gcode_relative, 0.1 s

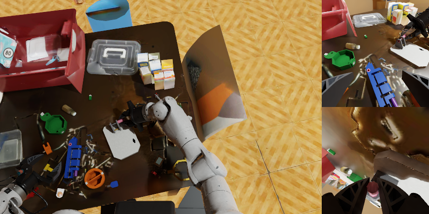R 467 166 55, 0 79 -61, -78 -38 -50, 14. L 255 412 177, 75 -31 -58, -36 -93 2, 90. Camera 69 -40 1194, 38 2 -92, 1 -100 -1

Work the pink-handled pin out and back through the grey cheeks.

T1 G91 G1 X0.5 Y-1.5 Z0.0 A0.0 B0.0 C0.0 S0.0
